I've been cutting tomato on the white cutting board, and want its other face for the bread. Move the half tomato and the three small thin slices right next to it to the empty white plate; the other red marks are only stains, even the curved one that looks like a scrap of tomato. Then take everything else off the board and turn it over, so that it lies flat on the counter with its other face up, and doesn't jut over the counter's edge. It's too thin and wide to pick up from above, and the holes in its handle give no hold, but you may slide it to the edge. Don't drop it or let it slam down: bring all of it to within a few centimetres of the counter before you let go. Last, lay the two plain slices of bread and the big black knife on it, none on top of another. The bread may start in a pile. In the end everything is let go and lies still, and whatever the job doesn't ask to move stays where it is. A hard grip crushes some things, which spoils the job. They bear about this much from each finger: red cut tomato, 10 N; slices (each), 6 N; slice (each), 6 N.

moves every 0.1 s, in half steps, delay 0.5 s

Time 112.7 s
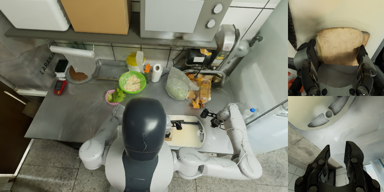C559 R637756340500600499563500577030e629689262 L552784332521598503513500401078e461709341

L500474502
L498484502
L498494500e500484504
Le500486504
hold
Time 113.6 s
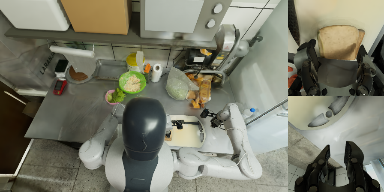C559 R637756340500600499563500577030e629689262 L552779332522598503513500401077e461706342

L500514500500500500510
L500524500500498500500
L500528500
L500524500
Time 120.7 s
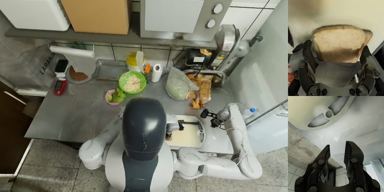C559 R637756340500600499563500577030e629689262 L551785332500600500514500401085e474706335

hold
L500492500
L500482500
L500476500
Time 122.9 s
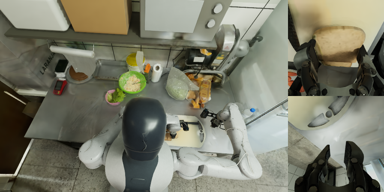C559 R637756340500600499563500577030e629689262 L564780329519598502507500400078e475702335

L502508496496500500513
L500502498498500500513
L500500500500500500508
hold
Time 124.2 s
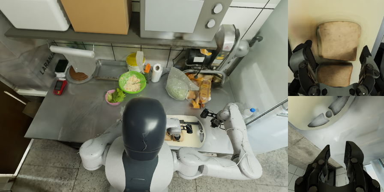C559 R637756340500600499563500577030e629689262 L574783327531595501503500400090e475715330

L372468528501490508500e394454550
L366470533503490510500
L366472529499490510500
L368476528499488508500
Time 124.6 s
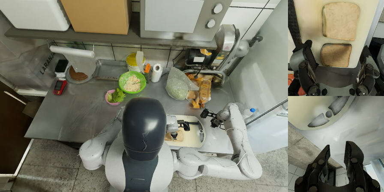C559 R637756340500600499563500577030e629689262 L562772329527596502507500400090e466712337

L366480531499488508500e382454507
L366482527499488508500e381448497
L364484533501486508500
L364486529499486508500
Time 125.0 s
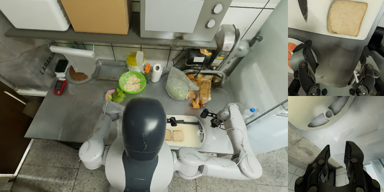C559 R637756340500600499563500577030e629689262 L535766334520598503514500401090e444705346

L364484527497486508500
L366482527499486508500e387454448
L364484529499486508500e392448438
L364484531499486508500
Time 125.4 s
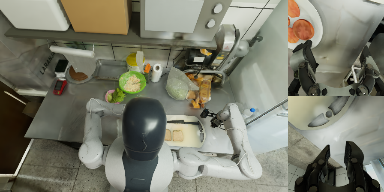C559 R637756340500600499563500577030e629689262 L508763340514599503523499403090e421698346

L364484529499484508500
L370486524499486508500
L376486524499486506500
L409490517498488504500e456474440
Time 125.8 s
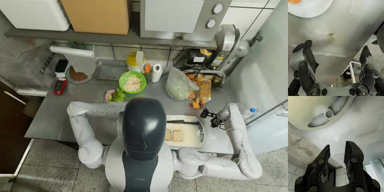C559 R637756340500600499563500577030e629689262 L480760345508600502531499405090e397692337

L439492514498490504500e476476462
L471494509
L490498505
hold
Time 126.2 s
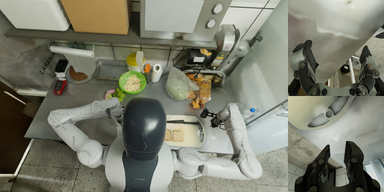C559 R637756340500600499563500577030e629689262 L453757350502600501539500408090e380687322

hold
hold
hold
hold
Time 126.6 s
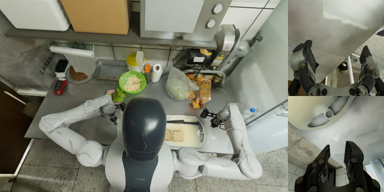C559 R637756340500600499563500577030e629689262 L443756352500600500544500410090e375683314

hold
hold
hold
hold
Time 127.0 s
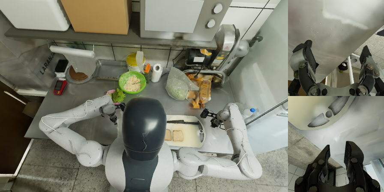C559 R637756340500600499563500577030e629689262 L443756352500600500544500410090e375683314

hold
hold
hold
hold
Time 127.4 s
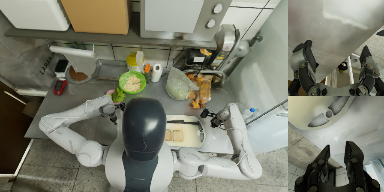C559 R637756340500600499563500577030e629689262 L443756352500600500544500410090e375683314

done
